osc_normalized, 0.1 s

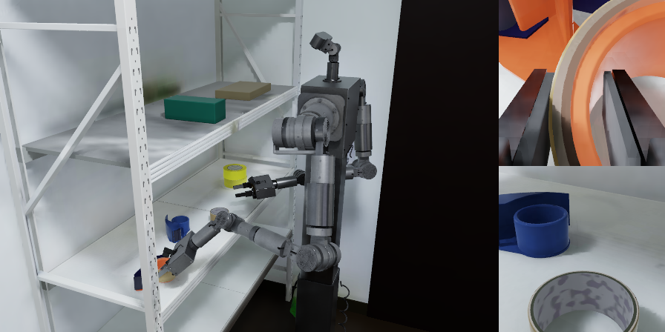R 375 41 139, 86 49 -13, 50 -87 0, 80. L 430 574 42, 69 24 -68, 33 -94 1, 15. Camera -332 1656 900, 35 -87 -34, -93 -37 0

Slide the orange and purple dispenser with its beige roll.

[0.000, 0.000, 0.000, 0.000, 0.000, 0.000, -1.00, -0.012, -0.018, 0.016, 0.001, 0.003, 0.058, 1.00]
